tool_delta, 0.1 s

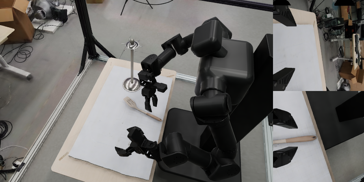R 109 1119 688, 21 94 -27, -59 -10 -80, 52. L -82 988 415, -70 60 40, 51 1 86, 108. Camera 1202, 0 80 59, 100 0 0

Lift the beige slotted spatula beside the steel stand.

R497504504503499496499
